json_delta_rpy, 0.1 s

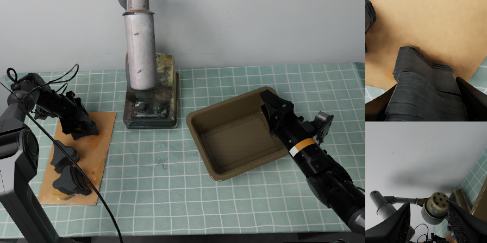R 329 -179 277, 91 39 -13, -4 -24 -97, 49. L 409 343 40, -6 -29 -96, 99 13 -10, 61. Camera -7 6 853, 45 2 -89, -2 -100 -3

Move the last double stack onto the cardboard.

{"right": {"grip": 0.51}, "left": {"grip": 0.95}}
